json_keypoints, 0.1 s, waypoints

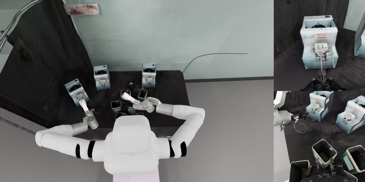R 377 73 182, 32 74 -59, 92 -39 2, 28. L 418 403 95, 77 48 -42, 53 -85 -1, 2. Camera -128 -20 1319, 48 -2 -88, -1 -100 1
{"right": {"points": [337.9, -15.5, 252.3, 354.5, 82.8, 181.2, 399.0, 64.2, 182.3]}, "left": {"points": [326.4, 345.0, 145.9, 424.1, 393.8, 95.0, 412.5, 412.3, 95.1]}}

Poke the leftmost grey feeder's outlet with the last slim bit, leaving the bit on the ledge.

{"right": {"points": [338.9, -15.3, 252.2, 354.1, 83.6, 181.4, 400.2, 64.3, 182.1]}, "left": {"points": [331.0, 349.0, 146.9, 429.0, 397.2, 96.1, 418.5, 414.3, 96.1]}}
